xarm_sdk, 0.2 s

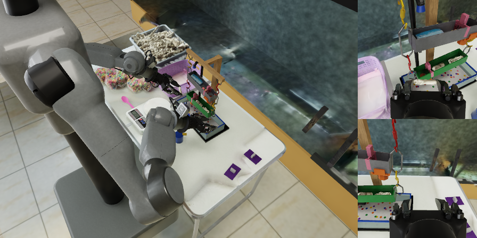R 488 -212 184, 81 -4 -58, 0 -100 7, 59. L 492 48 179, 68 -30 -68, -42 -91 -3, 57. Camera -15 -706 1059, 35 53 -77, 83 -55 0
right.set_servo_cartesian([488.3, -211.6, 183.9, 172.9, -54.2, 5.9])
right.set_gripper_position(560)
left.set_servo_cartesian([491.7, 47.9, 178.5, -177.8, -47.5, -26.7])
left.set_gripper_position(537)

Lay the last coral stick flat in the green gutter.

right.set_servo_cartesian([492.7, -215.7, 185.9, 172.8, -54.6, 5.7])
right.set_gripper_position(555)
left.set_servo_cartesian([525.5, 8.6, 189.6, -180.7, -53.2, -12.5])
left.set_gripper_position(477)
